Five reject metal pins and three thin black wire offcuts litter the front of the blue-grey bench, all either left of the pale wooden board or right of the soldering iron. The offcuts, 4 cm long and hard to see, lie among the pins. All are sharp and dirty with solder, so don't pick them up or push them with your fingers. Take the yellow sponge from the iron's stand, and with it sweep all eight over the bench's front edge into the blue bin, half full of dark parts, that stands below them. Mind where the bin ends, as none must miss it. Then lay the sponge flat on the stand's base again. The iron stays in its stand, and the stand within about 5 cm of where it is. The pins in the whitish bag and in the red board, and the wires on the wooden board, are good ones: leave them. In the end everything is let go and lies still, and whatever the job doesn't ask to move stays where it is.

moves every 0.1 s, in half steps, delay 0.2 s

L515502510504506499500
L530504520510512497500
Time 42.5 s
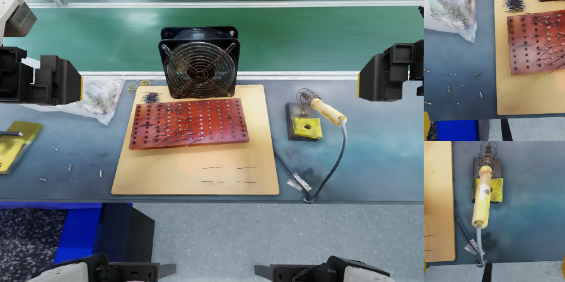C561 R569565311501587549600500497094 L432567312500588547600501498094

L568516535517528494500
L608524539522542489500
L642532537522556485500
L661538534522564483500
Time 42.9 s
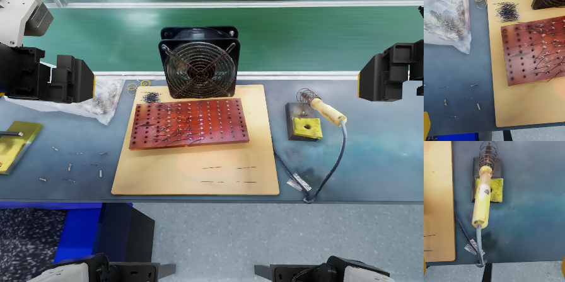C561 R569565311501587549600500497094 L438570318504585552599501490094

L667546530520568483500
L668550526518570484500
L666552524518572486500
L666560524516574486500
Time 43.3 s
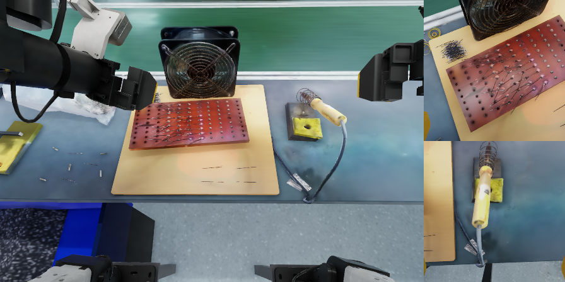C561 R569565311501587549600500497094 L463577326528576558591498458094

L665568520512572487500
L661568516512572485500
L658568509512572483500
L653568504510570483500
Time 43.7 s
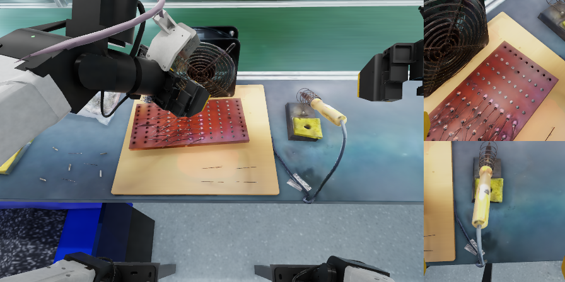C561 R569565311501587549600500497094 L490586333553567552571499429094

L649570500507568481500
L647566500507568479500
L645552503507564475484
L645538505510564471484
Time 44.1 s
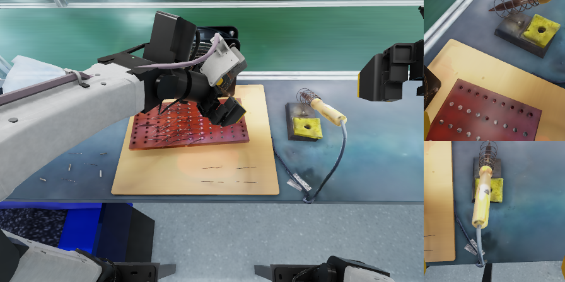C561 R569565311501587549600500497094 L513601337572561534544498410094

L639534502508560471492
L633536502508558471500
L615530499505550474500
L599522499507544477500
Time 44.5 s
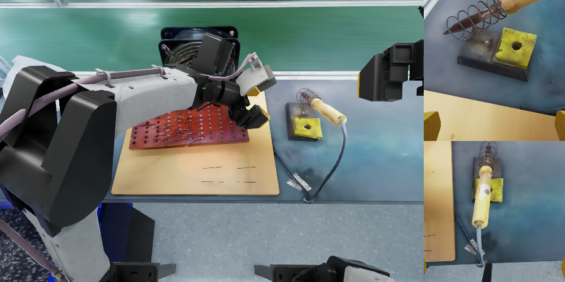C561 R569565311501587549600500497094 L534614339584552513518495402079

L571504497507534481500
L553494497506524483500
L533486494506518487500
L523484493505514491500
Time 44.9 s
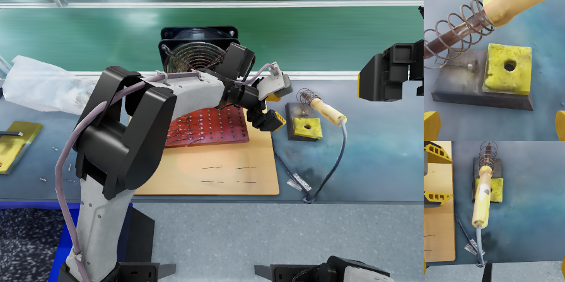C561 R569565311501587549600500497094 L547621341589546498501495400079

L519484492505512493500
L517486492505510493500
L515490490503510492500
L515492490503510494500
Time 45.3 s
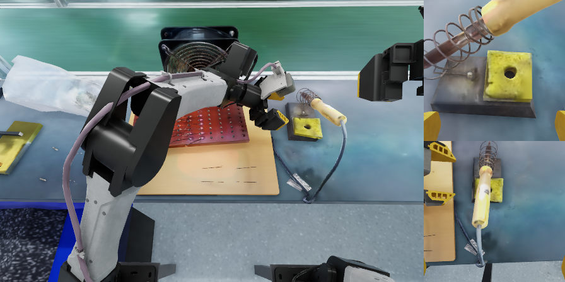C561 R569565311501587549600500497094 L549621341590544497498496400079

L513492492503508494500
L509492495503504496500
L504494499
L502496502
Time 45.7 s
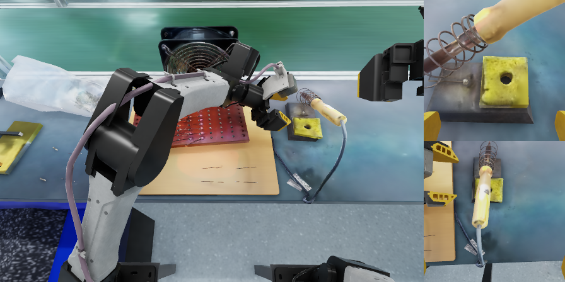C561 R569565311501587549600500497094 L551620340591542494494497400079

hold
hold
hold
hold
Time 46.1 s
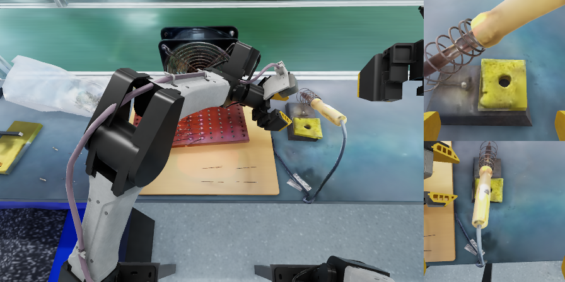C561 R569565311501587549600500497094 L551619340591541493494498400079

L508504499
L518510498
L537522495
L550536491
L554544487496496503500
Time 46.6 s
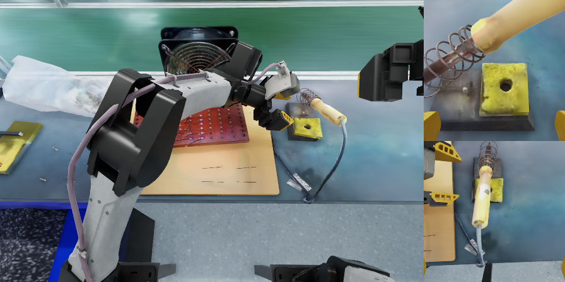C561 R569565311501587549600500497094 L553619340591540493493500400079

L554548489495494505500
L537546495495492505500
L522542503495492505500
L509538509495492505500
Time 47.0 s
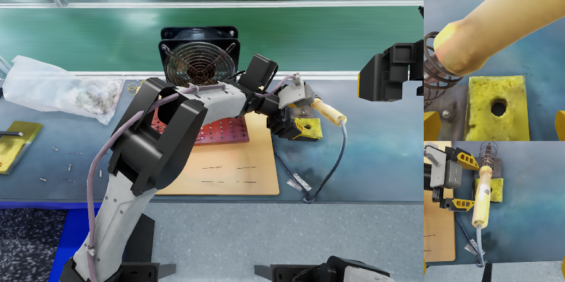C561 R569565311501587549600500497094 L563625336592539491490500401079

L503536510497492504500
L503532508497492504500
L501530506495492505500
L498528502495494507500
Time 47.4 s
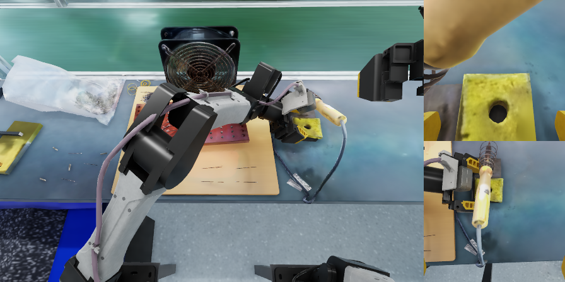C561 R569565311501587549600500497094 L565630336592539491491500400079

L497520504495494505500
L497512506497494504500
L497510506497494504500
L497512504497494504500
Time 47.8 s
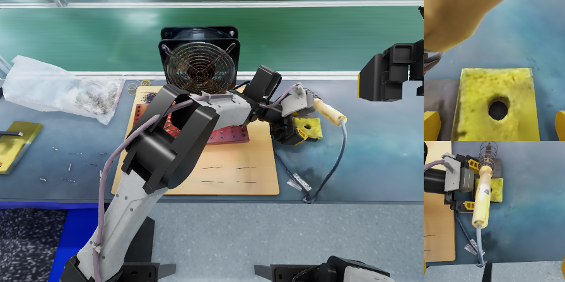C561 R569565311501587549600500497094 L565632336591540491491499400079

L497512504497494504500
L497512504497496504500
L496512501497496504500
L498510500
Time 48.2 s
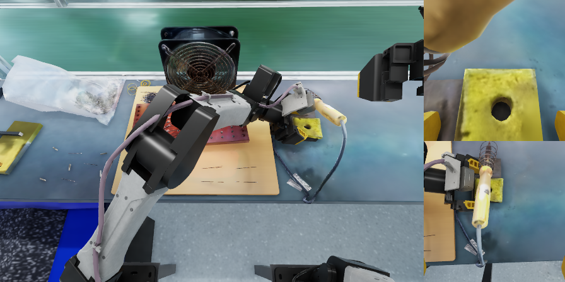C561 R569565311501587549600500497094 L565632337591540493492499400079

L498508498
L499506496
L497506496
L497506496
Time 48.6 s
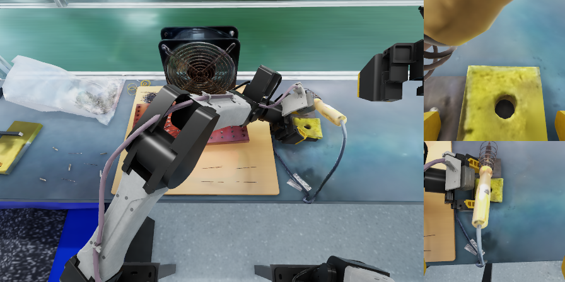C561 R569565311501587549600500497094 L565633337591541494494499400079

L497506496
hold
hold
hold
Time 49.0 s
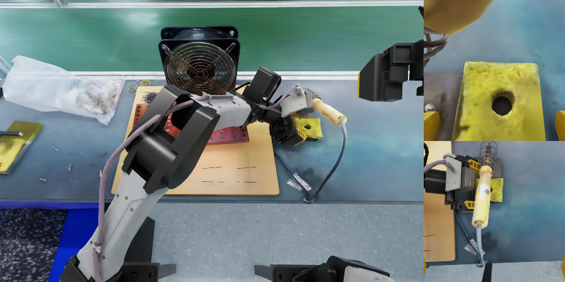C561 R569565311501587549600500497094 L565634337591541494494498400079

hold
L500512500498500502490
L498528498498500502490
L498528498498500502486
L498528498496502503490
L497528496496500503460
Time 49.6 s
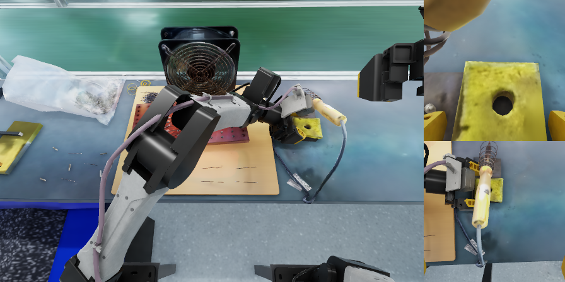C561 R569565311501587549600500497094 L565634337591541494494499400067

L497526496496500503460
L497528496495500505460
L497526496495500505460
L495514495496500503460
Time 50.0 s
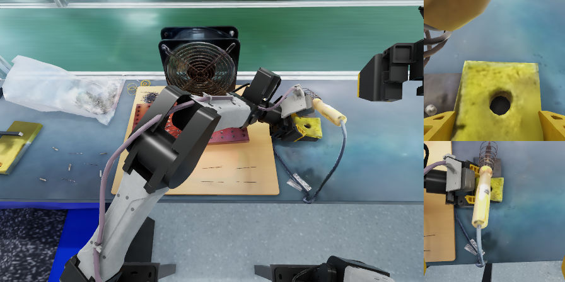C561 R569565311501587549600500497094 L565634337591540494494500400054

L493500495496502503490
L488484496
L484464496
L454452500498502500490
L427442504
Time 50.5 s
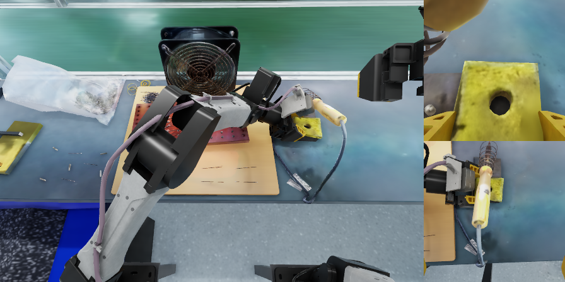C561 R569565311501587549600500497094 L565634337591541493493499400054

L394428510502496500490
L371414527506490501490
L357390525509470509490
L354368519512454516490
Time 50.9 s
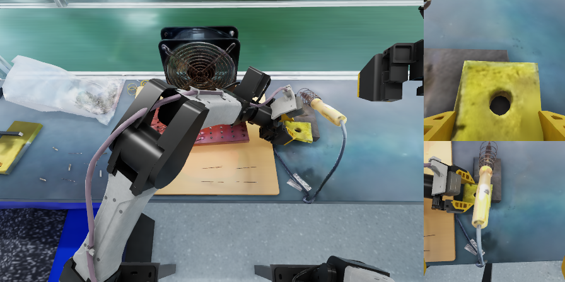C561 R569565311501587549600500497094 L554633333589545490493491401054

L355348501513444524490
L353342500513438526490
L345354497511436526490
L339370499509436525490
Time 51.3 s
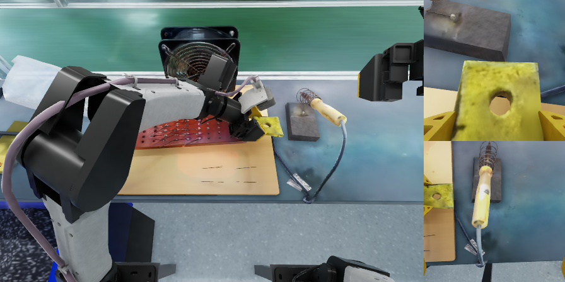C561 R569565311501587549600500497094 L531622331582557505515487402054

L328394501505438525490
L326410503503440523490
L324428507501444520490
L324440505500448518490
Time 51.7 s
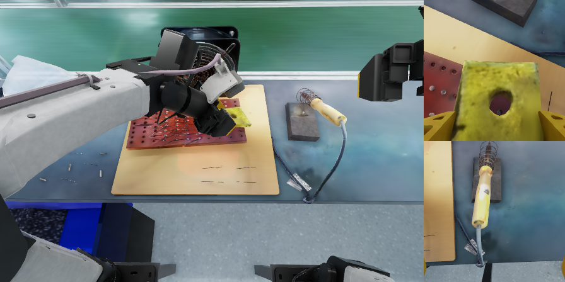C561 R569565311501587549600500497094 L505608328566572524546488412054

L324454505498450516490
L324460505498454516490
L324462505500456518490
L325458509501458520490
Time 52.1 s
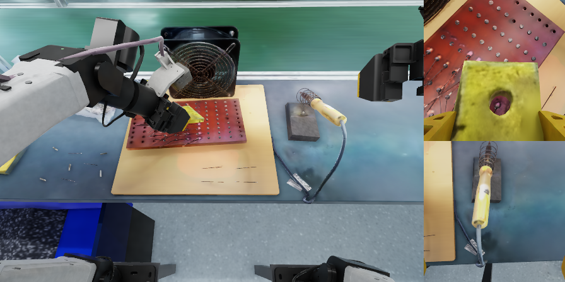C561 R569565311501587549600500497094 L476605327548582531571485431054

L324448515503460523490
L322448519503460525490
L318462516499460526490
L317472510494460527490
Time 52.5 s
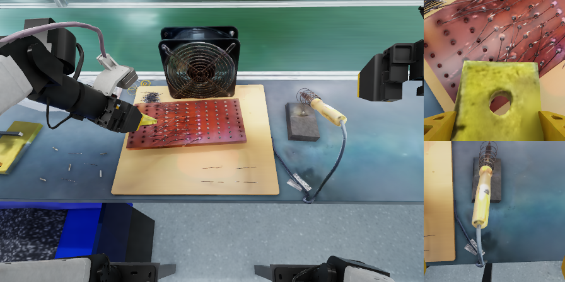C561 R569565311501587549600500497094 L447606326532590531588484455054

L316474506492460527490
L314472503490460529490
L318478502484462528490
L322484500480462530490
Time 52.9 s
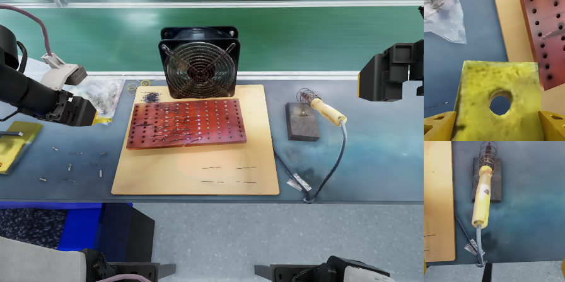C561 R569565311501587549600500497094 L419607326516595525597489480054

L350504508472474527490
L373520513465482524490
L406528524467490520490
L425530530471494518490
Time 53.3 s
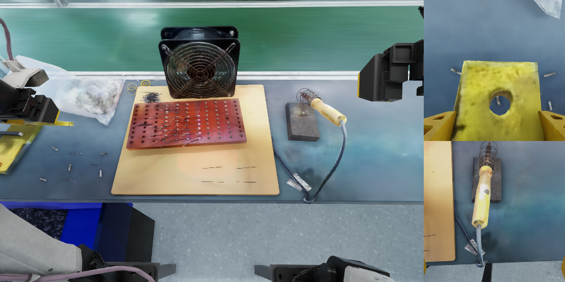C561 R569565311501587549600500497094 L394612326505600508600495498054

L441510531485496518490
L451494532498498518490
L465476522506498515490
L476466515508498513490
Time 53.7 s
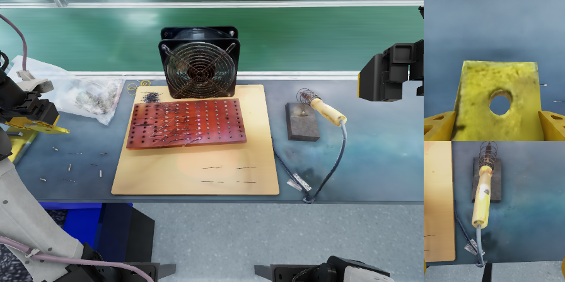C561 R569565311501587549600500497094 L385622330503599489600497500054

L483464508509498511490
L485466508507498509490
L485468506507498509490
L485470508509498509490
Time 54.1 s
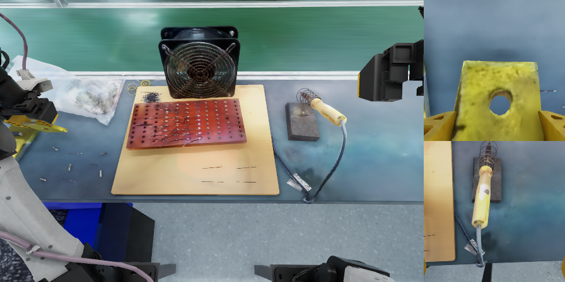C561 R569565311501587549600500497094 L383623331501599488600499500054

L487474504507498509490
L492476503505498507490
L494476503505498505490
L496478503506500503490
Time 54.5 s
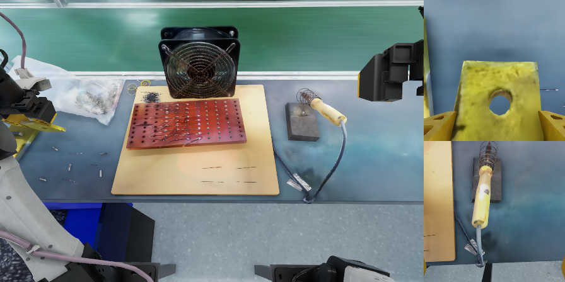C561 R569565311501587549600500497094 L382622332500599488600501501054

L498484500
L500486500
L502488498
L502490498
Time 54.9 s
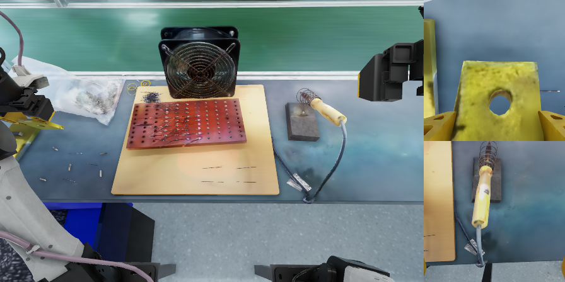C561 R569565311501587549600500497094 L381621332498599490600502501054

L502496498
hold
L502504498
L502504498
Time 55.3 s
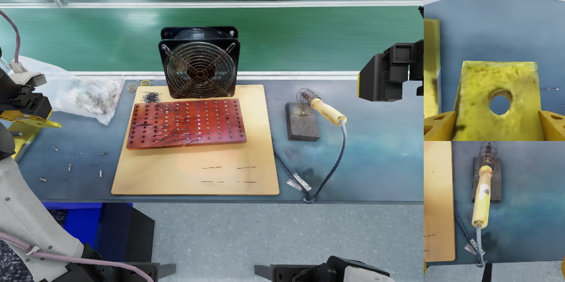C561 R569565311501587549600500497094 L381619333497600491600503501053

L502504498
L500504500
L500504498
L500504500
L500504500
L500504500
L497508504504500503490
L493510509509500505490
L496528503508502503490
L499538496
L504546488
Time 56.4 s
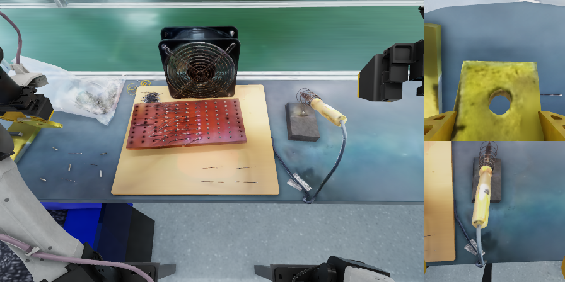C561 R569565311501587549600500497094 L381621333496600494600504501053

L506550483498502498490
L506538485
L504522488500502498490
L497508477
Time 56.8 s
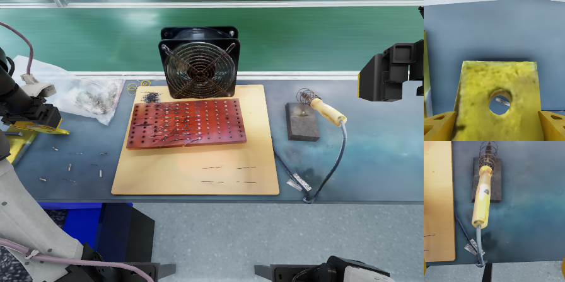C561 R569565311501587549600500497094 L381629332495600494600504499053

L495506461
L493506428
L493508404498500500490
L495510386
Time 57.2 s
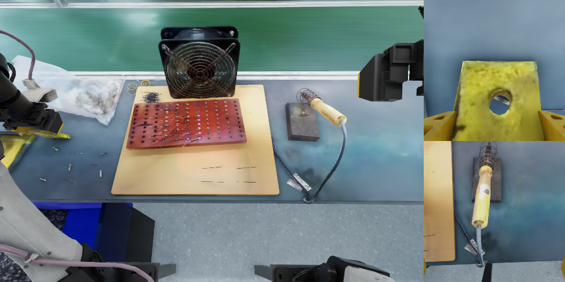C561 R569565311501587549600500497094 L382630329495600495600505498053

L498512383494504499490
L500512383494504499490
L499512385494506499490
L497514385494506499490
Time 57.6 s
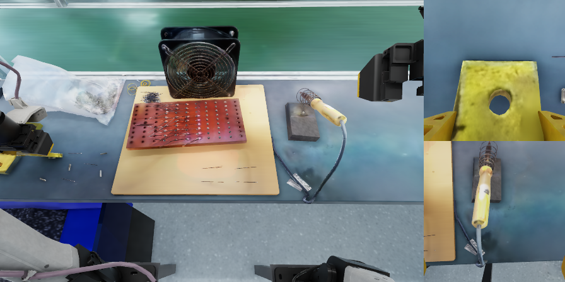C561 R569565311501587549600500497094 L381630312495600496600505499053

L497514387494506499490
L499514385494504499490
L500512383492504499490
L504510396490504497490
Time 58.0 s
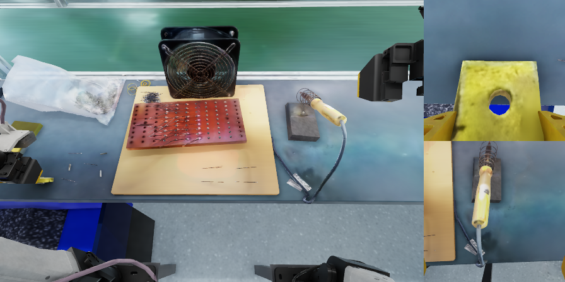C561 R569565311501587549600500497094 L381630294495600496600504499053

L508506408491504495490
L503468444494502497490
L500430472
L493426507500500502490
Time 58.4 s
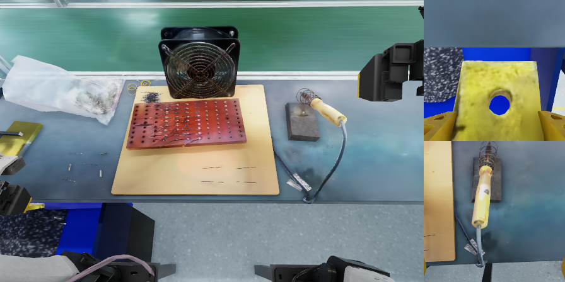C561 R569565311501587549600500497094 L382630277497600493600503500053

L484434532503498506490
L500464563501494504490
L516484593504490503490
L533502632502488500490
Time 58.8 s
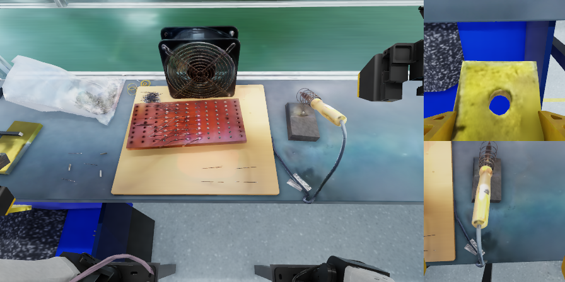C561 R569565311501587549600500497094 L382619277498600492600502499053

L548514652499486494490
L557520663499486494490
L559520663499486494490
L551518648501486496490
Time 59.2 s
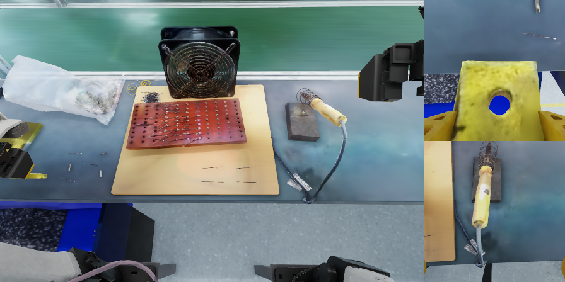C561 R569565311501587549600500497094 L388617298496600492600504496053

L542518637503488496490
L531542599501490496490
L525566572501492496490
L516584534497492496490
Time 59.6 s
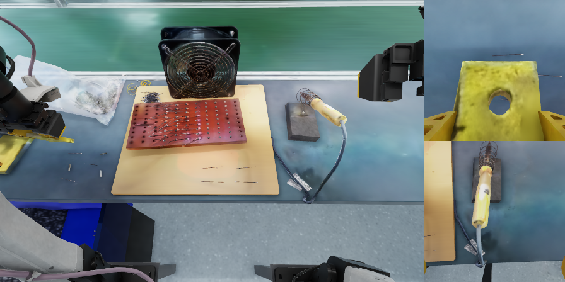C561 R569565311501587549600500497094 L396618321496600493600504496053

L508592515497494496490
L511584491493494493490
L513576482489496490490
L504542468493496493490
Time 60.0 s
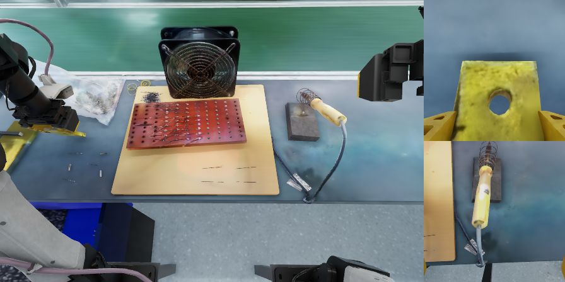C561 R569565311501587549600500497094 L397626328495600496600505497053

L496516457500496498490
L495508431
L495510404496500497490
L494514396494510499490
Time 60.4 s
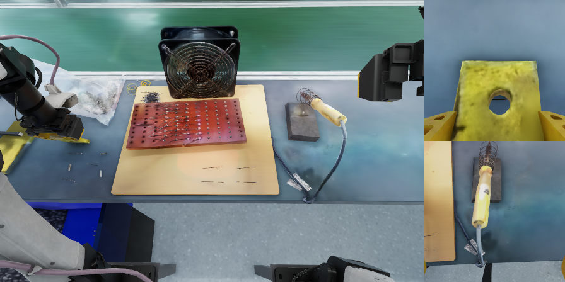C561 R569565311501587549600500497094 L397630324495600496600505498053

L494514396494520501490
L490514396494542501490
L484514395492562501490
L473514398492570503490
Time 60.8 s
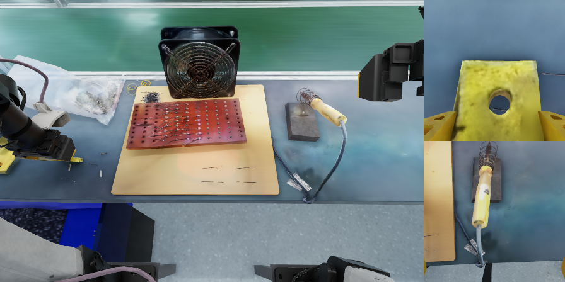C561 R569565311501587549600500497094 L397630308495600497600504494053

L467514399490572503490
L463514398490552503490
L461516398490534501490
L466512405490518499490
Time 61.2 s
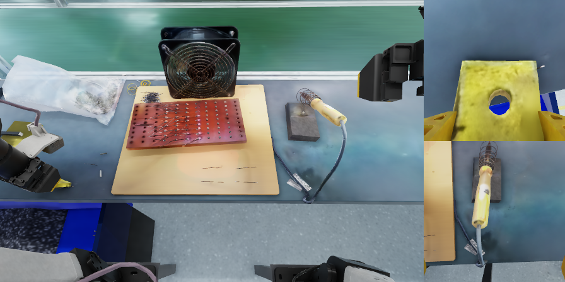C561 R569565311501587549600500497094 L393630293494600499594505466053

L473510412488510496490
L484476441490506499490
L490440468494502499490
L494426501498500502490
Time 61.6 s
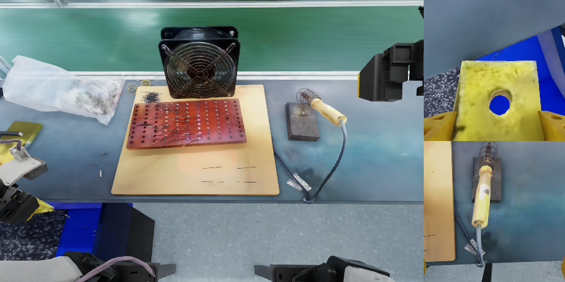C561 R569565311501587549600500497094 L387630278494600496591504460053

L484426526501498504490
L507456551501496504490
L526478576503494504490
L560496609504494501490
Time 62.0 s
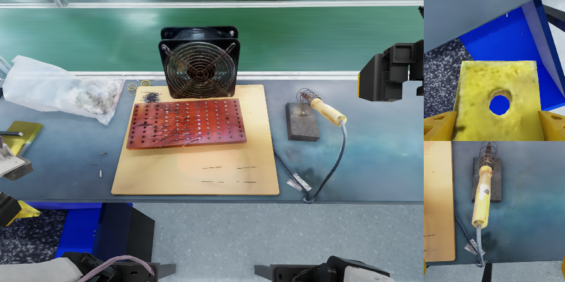C561 R569565311501587549600500497094 L387619276495600493591501458053

L580502630502492498490
L594508644501494496490
L599512646499492494490
L596512640499492496490
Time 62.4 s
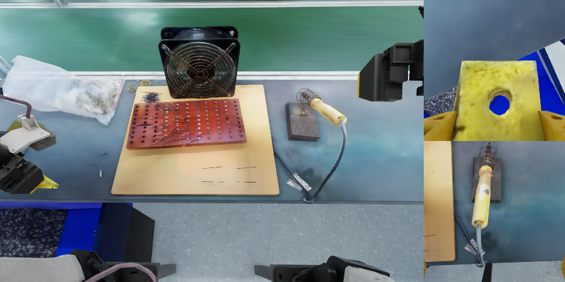C561 R569565311501587549600500497094 L398616294492600495588505452053

L593514635499492496490
L577514615498494498490
L565514600500494498490
L538516562498492498490
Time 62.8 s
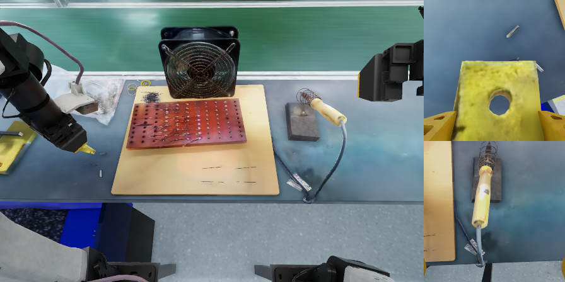C561 R569565311501587549600500497094 L413617317492600495585504448053

L519518537497490496490
L508518517495490495490
L506516513497492496490
L507516509497494496490
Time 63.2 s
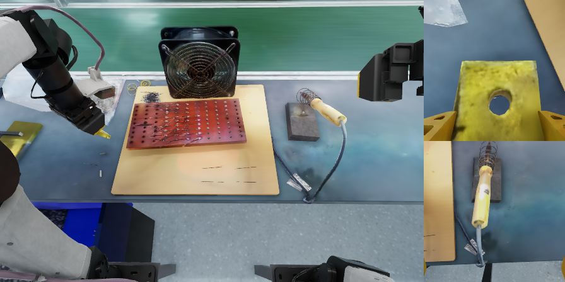C561 R569565311501587549600500497094 L419617326492600495586505449053

L507514509497496496490
L507514509497496496490
L507514509497496496490
L505514507
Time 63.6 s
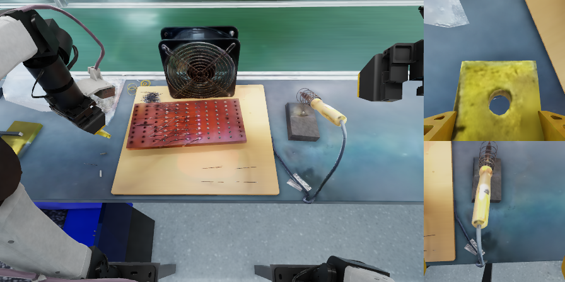C561 R569565311501587549600500497094 L419617327492600495586504449053

L503508504
L504502503
hold
hold
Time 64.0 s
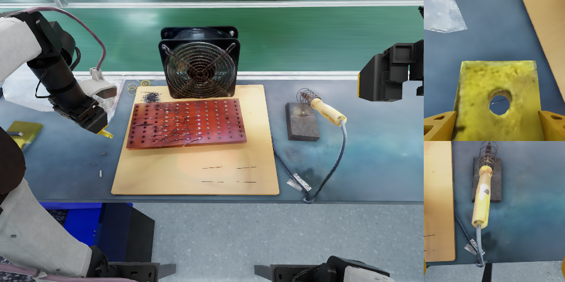C561 R569565311501587549600500497094 L419619328494600493587502451053

hold
L498522502
L496544501
L495562495
L492574481492500499490
L491572475492500499490
